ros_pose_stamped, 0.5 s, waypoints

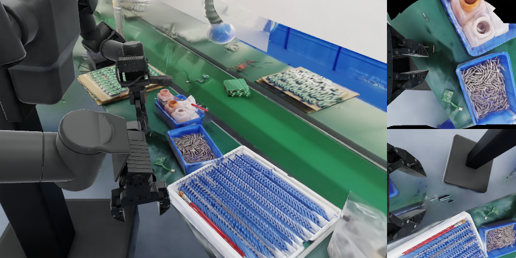R 295 -352 150, -8 30 -95, 96 27 0, 79. L 218 116 59, 11 -14 -98, 6 -99 15, 35. Camera 415 -842 736, -1 82 -58, 100 2 1
right_pose: {position: {x: 0.2950, y: -0.3516, z: 0.1496}, orientation: {x: -0.598, y: -0.786, z: -0.095, w: 0.122}}
right_gripper: {position: 0.0793}
left_pose: {position: {x: 0.2184, y: 0.1164, z: 0.0588}, orientation: {x: 0.996, y: 0.036, z: 0.051, w: 0.071}}
left_gripper: {position: 0.0355}

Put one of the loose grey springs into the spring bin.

right_pose: {position: {x: 0.2951, y: -0.3518, z: 0.1496}, orientation: {x: -0.599, y: -0.786, z: -0.095, w: 0.122}}
right_gripper: {position: 0.0797}
left_pose: {position: {x: 0.2020, y: 0.1592, z: 0.0431}, orientation: {x: 0.999, y: 0.038, z: -0.001, w: 0.003}}
left_gripper: {position: 0.0347}
